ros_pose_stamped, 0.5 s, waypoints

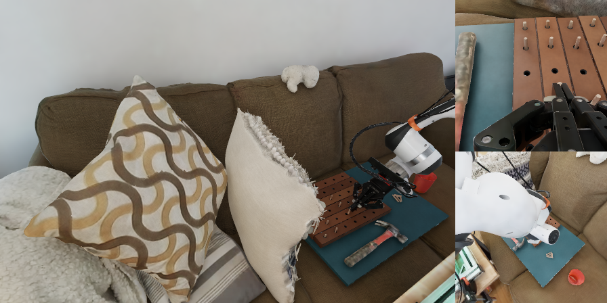R 423 -25 105, -1 82 -58, 100 0 -1, 4. Camera 1 733 880, 70 -37 -60, -43 -90 5
pose: {position: {x: 0.4229, y: -0.0245, z: 0.1055}, orientation: {x: -0.630, y: -0.625, z: -0.321, w: 0.330}}
gripper: {position: 0.0039}

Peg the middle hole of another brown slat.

pose: {position: {x: 0.4281, y: -0.0284, z: 0.1041}, orientation: {x: -0.625, y: -0.630, z: -0.327, w: 0.324}}
gripper: {position: 0.0003}
